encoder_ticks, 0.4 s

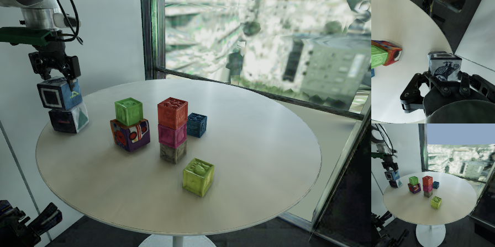R joints 19 7 10 -129 -1 136 11, 469 261 134, 0 0 -100, -35 94 0, 74. Camera 146 -404 386, 73 47 -49, 56 -83 4
2260,2124,2166,580,2032,3592,2171,74

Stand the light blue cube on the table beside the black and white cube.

2264,2107,2169,602,2037,3554,2170,34
